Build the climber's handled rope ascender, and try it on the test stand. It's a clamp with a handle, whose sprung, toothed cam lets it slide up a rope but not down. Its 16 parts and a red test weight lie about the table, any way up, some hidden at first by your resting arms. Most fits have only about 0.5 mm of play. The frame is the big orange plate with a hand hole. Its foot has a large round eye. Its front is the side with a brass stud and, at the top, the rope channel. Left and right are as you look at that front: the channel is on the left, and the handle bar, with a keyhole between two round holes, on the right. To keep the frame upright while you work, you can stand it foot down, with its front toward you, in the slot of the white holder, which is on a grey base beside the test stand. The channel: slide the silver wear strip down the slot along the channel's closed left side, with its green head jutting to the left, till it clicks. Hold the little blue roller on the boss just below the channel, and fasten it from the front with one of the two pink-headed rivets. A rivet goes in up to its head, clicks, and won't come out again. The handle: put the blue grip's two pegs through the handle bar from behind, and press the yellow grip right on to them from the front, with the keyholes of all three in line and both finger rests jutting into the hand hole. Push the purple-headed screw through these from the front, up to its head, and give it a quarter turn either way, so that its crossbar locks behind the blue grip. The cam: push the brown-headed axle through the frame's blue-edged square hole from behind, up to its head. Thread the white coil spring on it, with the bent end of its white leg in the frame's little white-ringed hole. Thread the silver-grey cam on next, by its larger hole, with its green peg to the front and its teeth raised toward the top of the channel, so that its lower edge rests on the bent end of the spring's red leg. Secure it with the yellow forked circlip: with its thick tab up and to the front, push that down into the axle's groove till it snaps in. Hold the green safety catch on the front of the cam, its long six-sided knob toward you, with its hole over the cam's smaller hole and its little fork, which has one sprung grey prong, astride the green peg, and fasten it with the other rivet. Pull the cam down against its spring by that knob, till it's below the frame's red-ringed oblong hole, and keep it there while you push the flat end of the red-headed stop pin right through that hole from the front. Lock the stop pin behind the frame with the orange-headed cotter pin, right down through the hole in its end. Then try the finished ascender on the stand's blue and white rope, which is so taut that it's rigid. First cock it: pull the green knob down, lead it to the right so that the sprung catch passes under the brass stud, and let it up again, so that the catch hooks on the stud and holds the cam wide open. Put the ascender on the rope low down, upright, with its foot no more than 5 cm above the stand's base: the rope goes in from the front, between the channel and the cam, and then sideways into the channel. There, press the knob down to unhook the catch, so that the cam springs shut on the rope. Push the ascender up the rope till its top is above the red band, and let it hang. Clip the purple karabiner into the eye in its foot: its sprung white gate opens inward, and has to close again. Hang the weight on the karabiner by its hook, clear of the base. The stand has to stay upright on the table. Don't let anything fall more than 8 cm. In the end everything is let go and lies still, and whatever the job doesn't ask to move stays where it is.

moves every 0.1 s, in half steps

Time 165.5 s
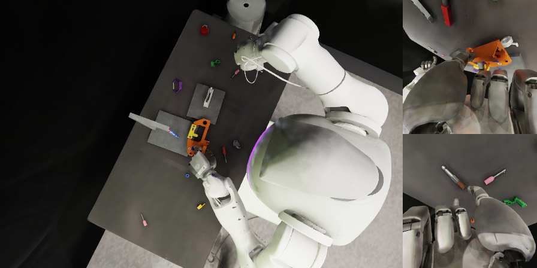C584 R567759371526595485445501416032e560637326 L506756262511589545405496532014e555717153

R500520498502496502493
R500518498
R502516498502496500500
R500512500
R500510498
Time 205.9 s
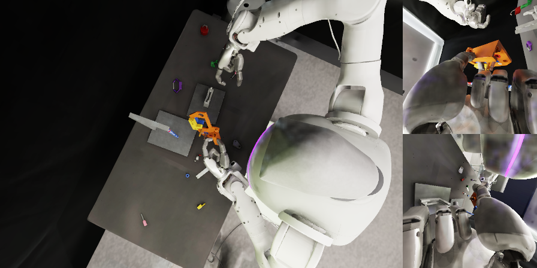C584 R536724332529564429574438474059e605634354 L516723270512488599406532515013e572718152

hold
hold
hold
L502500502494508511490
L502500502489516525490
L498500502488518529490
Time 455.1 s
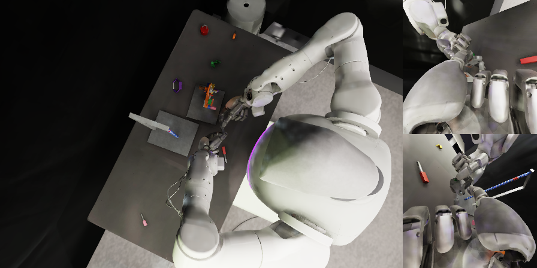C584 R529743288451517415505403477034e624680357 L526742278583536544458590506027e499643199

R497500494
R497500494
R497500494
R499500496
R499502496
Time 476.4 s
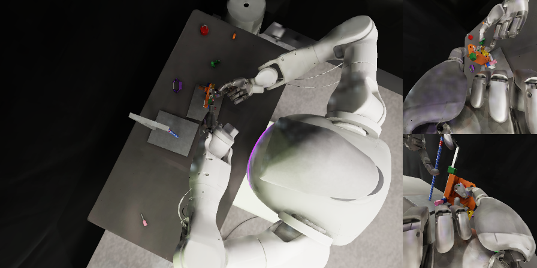C584 R523731321414463466521412543026e636680354 L514714300530533589489594469058e501637196

R506500499
R506500499
R506500497
R506500497
R506500497
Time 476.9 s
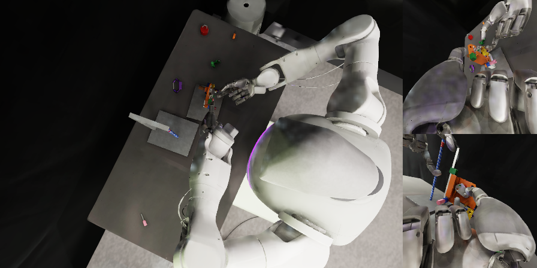C584 R525731320414463466521412543026e637679354 L514714300530533589489594469058e501637196

R506500499
R508500499
R506500499
hold
hold
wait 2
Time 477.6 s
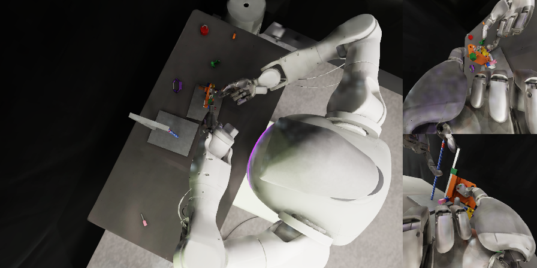C584 R526731320414463466521412543026e638678355 L514714300530533589489594469058e501637196

R512490498513494506540
R523478495527488512540
R523478497530486514538
R518480500530486514521
R516482502529488512509
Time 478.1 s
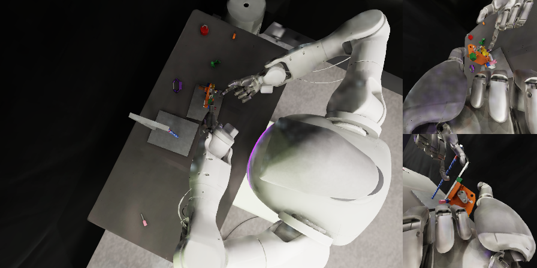C584 R531727319423465447527407524083e641673355 L514714300530533589489594469058e501637196

R514482502531488512500
R512484502530488514500
R510484503530488514500
R507486505531486512500
R505486505530486514500
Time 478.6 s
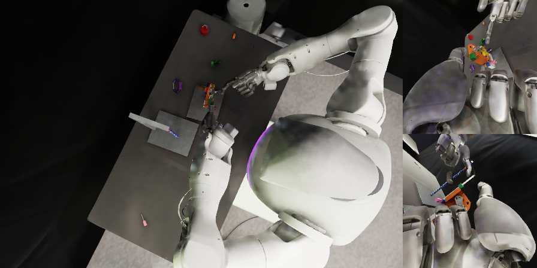C584 R535723320435474429537407500083e643669355 L514714300530533589489594469058e501637196

R503488504530488514500
R503488506530488514500
R501488508531488512500
R499490508529488512500
R497492510530486514500
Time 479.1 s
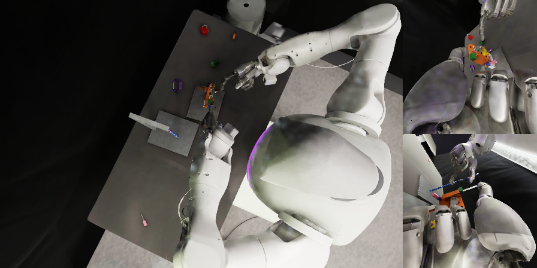C584 R535721321445487417548414481083e643667355 L514714300530533589489594469058e501637196

R495492509530486514500
R491492509528488514500
R491492509530488514500
R489494511530486514500
R486496512530486514500
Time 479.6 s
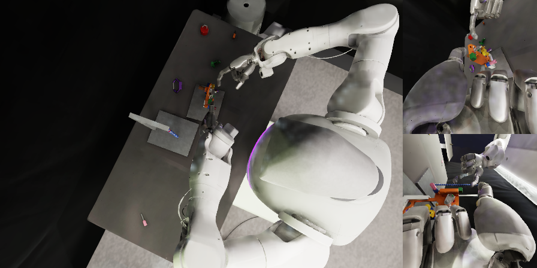C584 R533720325459509409564432464083e642668355 L514714300530533589489594469058e501637196

R484496512530488514500
R482498512528488514500
R480498514528488514500
R480498514530486514500
R478500513531486512500
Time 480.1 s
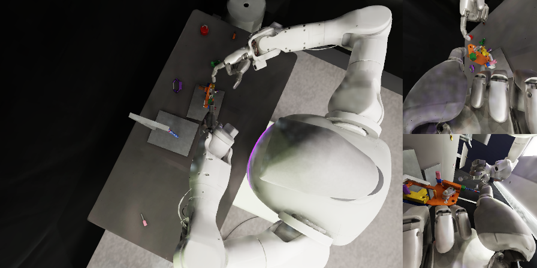C584 R528720329468531411576452456083e638671356 L514714300530533589489594469058e501637196

R476502515529488512500
R485500508517494508500
R485500508515494508500
R478502513523490511500
R483500510517492508500
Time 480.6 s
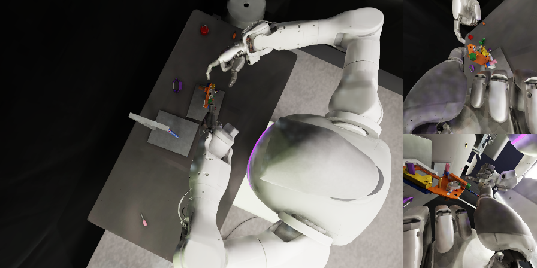C584 R523721332472546416583468455083e634674357 L514714300530533589489594469058e501637196

R483502508515492508500
R481504510519492509500
R481502510517492508500
R487500508511494506500
R487500506509496505500
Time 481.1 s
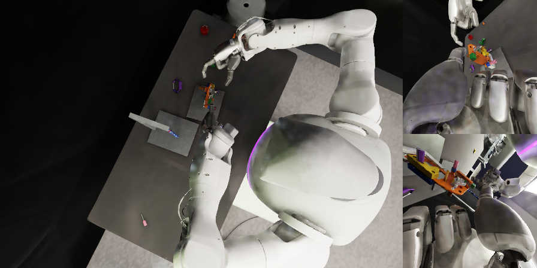C584 R519722335474555421588479457083e631676357 L514714300530533589489594469058e501637196

R485502506509496505500
R485502506509496505500
R487502506509496505500
R487502504508496503500
R489502505508498503500
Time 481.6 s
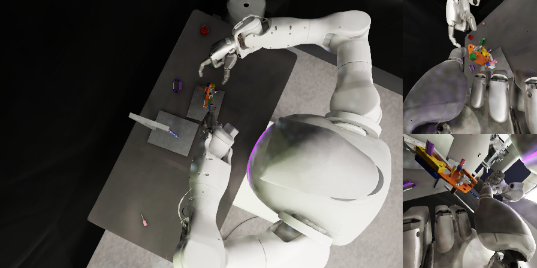C584 R516723337474561425590487459083e627678357 L514714300530533589489594469058e501637196

R492502503506498503500
R494504499
R495504495
R495504495
R497504496502500502500
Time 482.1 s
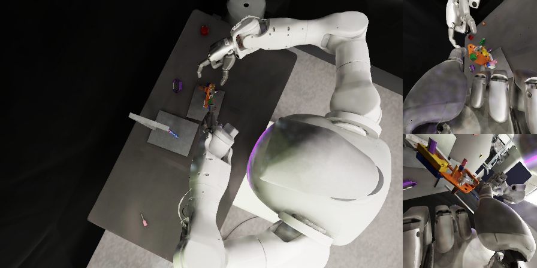C584 R514724336474562426591489459083e626679357 L514714300530533589489594469058e501637196

R497506496
R497506496
R497504496
R497504496
R497504496502500500500
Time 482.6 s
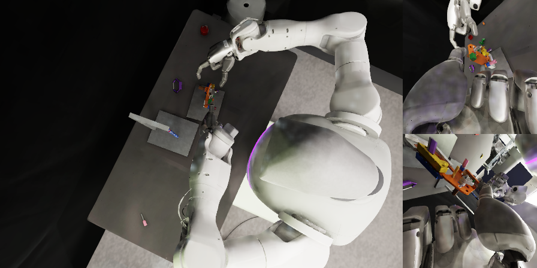C584 R514725335474563427591490459083e625679357 L514714300530533589489594469058e501637196

R497504496
R497504496
R495506495
R496504497
hold
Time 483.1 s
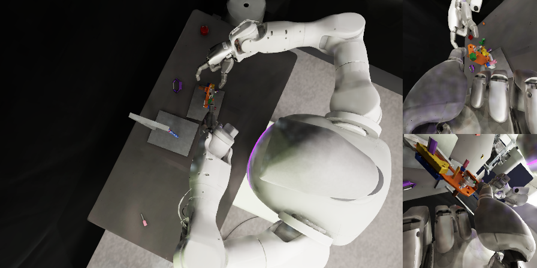C584 R513726334474563427591490459083e625680357 L514714300530533589489594469058e501637196

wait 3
R498502498
R497504496502498500500
R497506496
R499504496
R499504496
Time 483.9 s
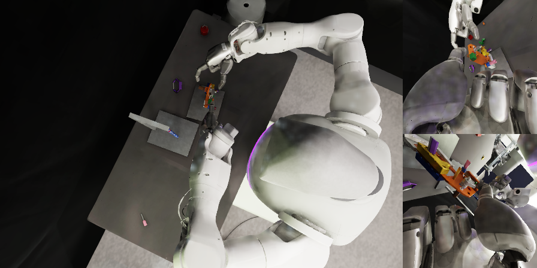C584 R513727334475564427591490460083e624680357 L514714300530533589489594469058e501637196

R497506494
R497506494
R499506496
R499506496
R497504496
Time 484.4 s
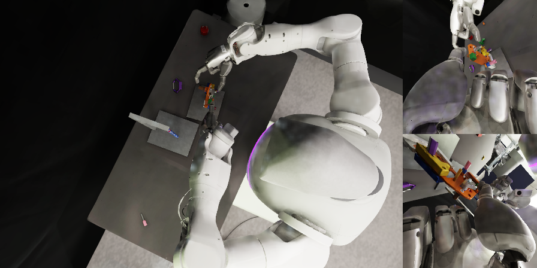C584 R512729332475564427591490460083e623681357 L514714300530533589489594469058e501637196

R497504496
R497506496
R498504498
R499504496
R499504496
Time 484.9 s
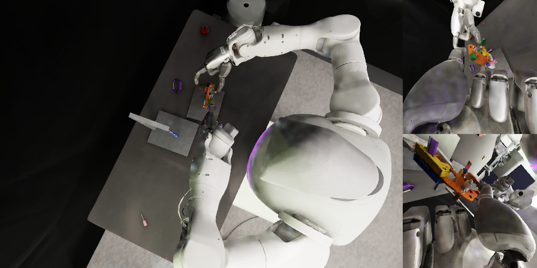C584 R511730331475564427591490460083e623682357 L514714300530533589489594469058e501637196

R499506496
R499506496
R497504494
R497504494
R499506496
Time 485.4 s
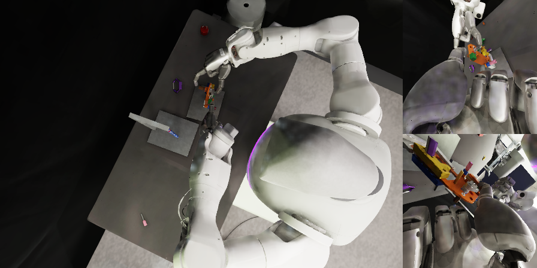C584 R511731330475564427591490460083e622683356 L514714300530533589489594469058e501637196

R498504498
R499502496
R499504496
R499506494
R499504496
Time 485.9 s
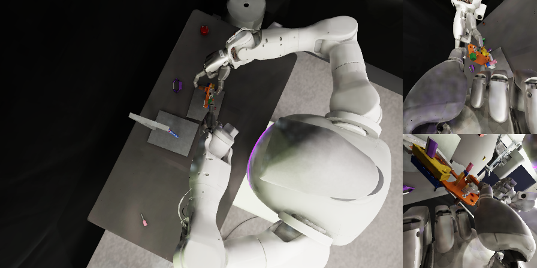C584 R511732329475564427591490460084e622683356 L514714300530533589489594469058e501637196

R499504496
R499504494
R497504494
R497504496
hold
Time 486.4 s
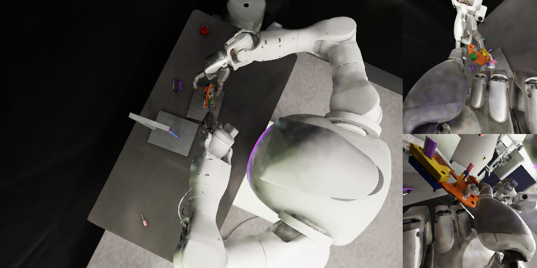C584 R510733328475564427591490460084e621684356 L514714300530533589489594469058e501637196

hold
hold
hold
R500500500502500500467
R500500500502500500467
R502502500500500498489
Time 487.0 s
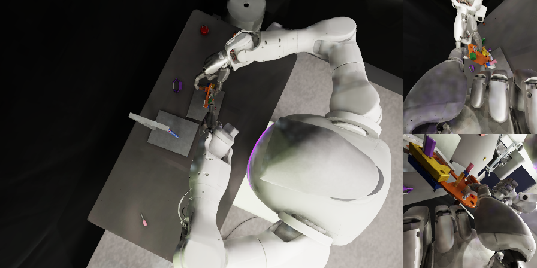C584 R510733328475564428591491460065e621684356 L514714300530533589489594469058e501637196

R502502500500500498489
R500502500500500500489
R500502500
R502500500
R502502500
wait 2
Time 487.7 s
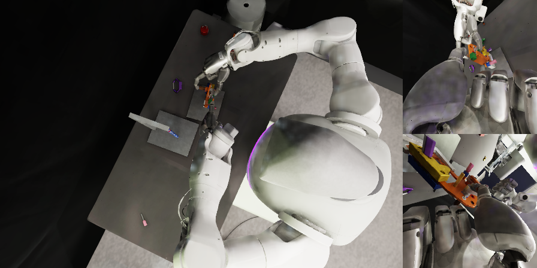C584 R510733328475564427591491460065e621684356 L514714300530533589489594469058e501637196

R500500502500500498522
R500500502500500498522
R500500500500500500513
hold
hold
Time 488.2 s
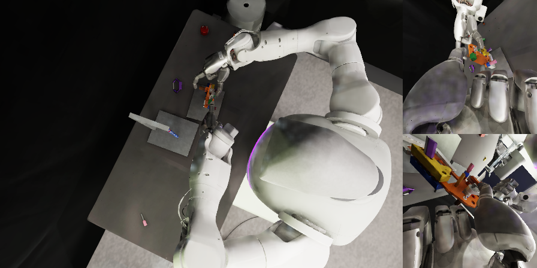C584 R510734328475564428591490460083e621684356 L514714300530533589489594469058e501637196

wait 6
R501496504
R503492508
R504488515
R506484517
R508482519
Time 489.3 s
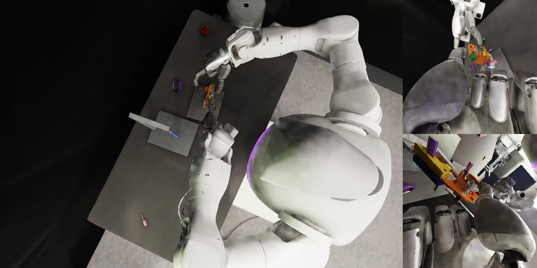C584 R511731331475564428591490460083e622682357 L514714300530533589489594469058e501637196

R506482519
R505482521
R507482521
R504490513
R501496504
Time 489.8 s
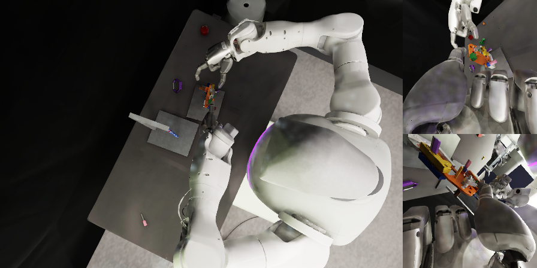C584 R512727335475564428591490460083e624680357 L514714300530533589489594469058e501636196

hold
hold
L493506491499504506491
L488514482498508512491
L488516480498508514500
L486514482496508514500
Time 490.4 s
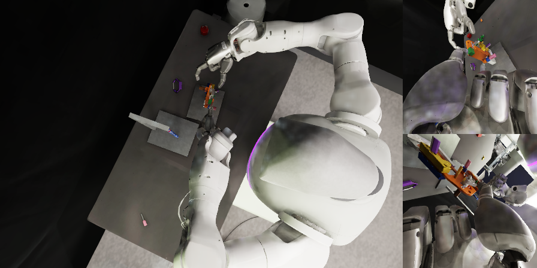C584 R512727335475564428591490460083e624680357 L511717297532537587479593468051e501635195

L488510486497508510500
L490512485497508510500
L488514480496508512500
L488514480496510512500
L488514480496510512500
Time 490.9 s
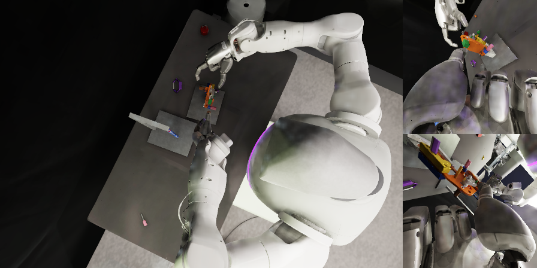C584 R512727335475564428591490460083e624680357 L508720293535543584468589468051e502633194

L492512485497508510500
L492512485497508510500
L490514481496510512500
L489514478496510512500
L490514481496510512500
